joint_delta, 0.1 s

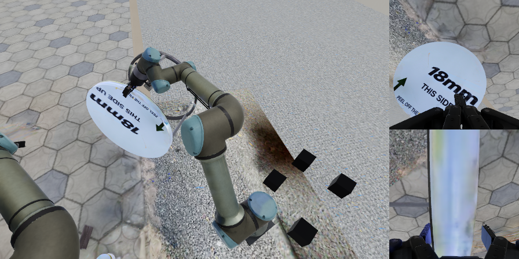R joints 88 -56 62 -125 -65 -29, 839 -35 614, 43 42 -80, -59 80 11, 71. L joints 110 -74 76 -111 -133 64, 644 440 716, 46 -55 -70, 77 64 0, 1. Camera -69 118 1321, 53 -34 -77, -54 -84 0

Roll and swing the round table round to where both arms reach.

R504511482506498504499 L500500500500500500499
